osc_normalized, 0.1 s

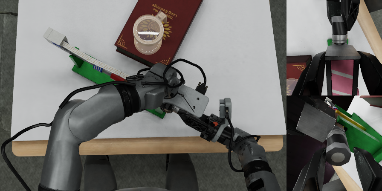R 229 -124 104, 51 86 -1, 44 -27 -86, 36. L 253 -91 164, -13 -22 -97, -85 53 -1, 42. Camera 125 -11 952, 18 -1 -98, -4 -100 0

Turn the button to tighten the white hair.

[0.005, 0.004, 0.002, -0.156, -0.273, -0.005, 0.13, 0.000, 0.000, 0.000, 0.000, 0.000, 0.000, 0.04]
